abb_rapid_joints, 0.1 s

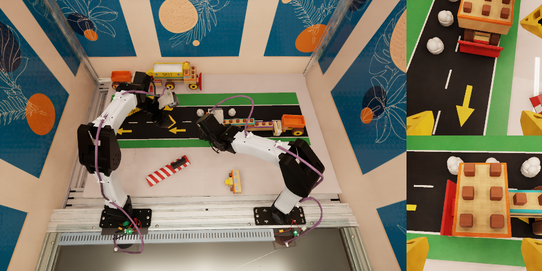R joints 48 95 64 -21 29 35, 342 -51 121, 71 6 -70, 6 -100 -3, 78. L joints -11 108 93 -57 39 61, 389 127 158, 11 -66 -74, -98 -20 4, 70. Camera -166 -1 943, 50 -1 -87, -1 -100 0
T_ROB_R: MoveAbsJ [47.7,95.2,64.1,-21.0,29.2,34.6], vmax, fine, tool0;
T_ROB_R: g_MoveTo 78.2;
T_ROB_L: MoveAbsJ [-10.9,108.5,92.8,-57.1,39.0,60.6], vmax, fine, tool0;
T_ROB_L: g_MoveTo 69.8;

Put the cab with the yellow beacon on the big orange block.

T_ROB_R: MoveAbsJ [47.9,87.4,64.1,-26.3,28.8,34.5], vmax, fine, tool0;
T_ROB_R: g_MoveTo 78.9;
T_ROB_L: MoveAbsJ [-16.1,109.8,95.1,-58.9,34.2,49.3], vmax, fine, tool0;
T_ROB_L: g_MoveTo 76.9;
